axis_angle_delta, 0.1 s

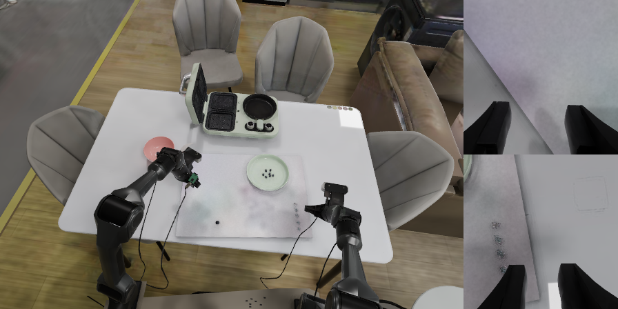R 303 -340 145, 47 -5 -88, -11 -99 0, 23. L 399 163 89, 17 -10 -98, -53 -85 -1, 41. Camera -99 -29 1029, 56 3 -83, 9 -100 3

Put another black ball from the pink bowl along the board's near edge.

right position: 0.0 0.0 0.0; gripper: 2.2
left position: 6.1 6.2 1.8; rotation: -0.12 -0.30 0.95 7.9; gripper: 4.2
